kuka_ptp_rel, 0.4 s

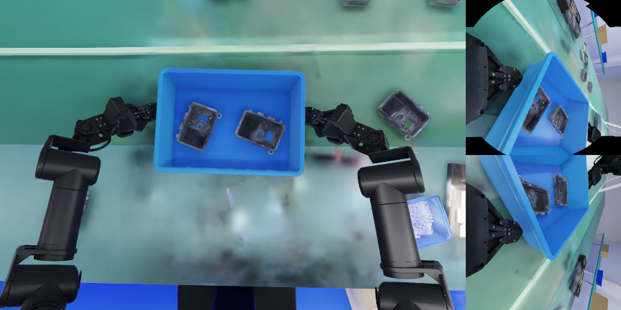R joints -8 -29 10 -84 3 17 51, 515 -216 46, 47 60 -64, 82 -57 6, 0. L joints -16 32 -16 -75 0 13 -53, 523 227 46, 44 -63 -64, -85 -53 -6, 0. Camera 316 -24 881, 7 3 -100, 1 -100 -3

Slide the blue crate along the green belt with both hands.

R: PTP_REL {A1 -4.27, A2 0.94, A3 1.18, A4 5.49, A5 0.43, A6 -1.84, A7 0.88}
L: PTP_REL {A1 -3.62, A2 -1.42, A3 -1.18, A4 4.05, A5 -0.88, A6 -0.27, A7 -0.29}
